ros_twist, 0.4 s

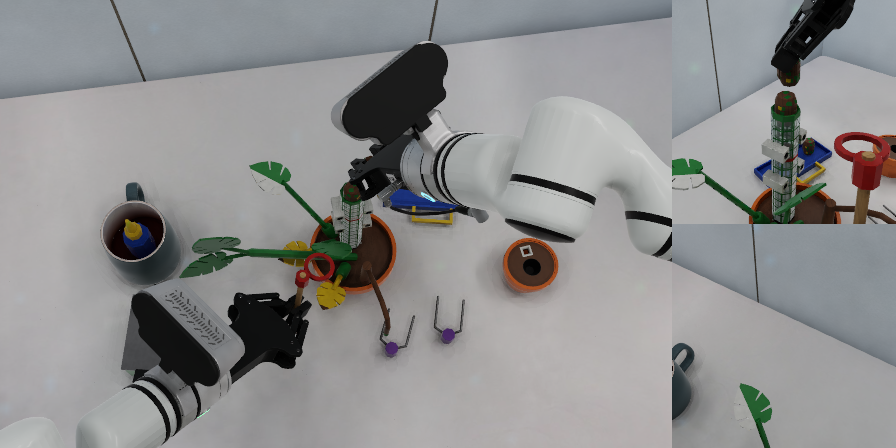R 463 -52 243, 47 29 -84, 56 -83 3, 19. L 340 35 165, 53 -63 -57, -76 -65 1, 5. Camera 102 23 1030, 35 -4 -94, -11 -99 0

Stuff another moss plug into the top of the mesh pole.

right_twist: {linear: {x: -0.019, y: 0.031, z: 0.021}, angular: {x: 0.06, y: -0.01, z: 0.13}}
right_gripper: {position: 0.000}
left_twist: {linear: {x: 0.000, y: 0.000, z: 0.000}, angular: {x: 0.00, y: 0.00, z: 0.00}}
left_gripper: {position: 0.000}
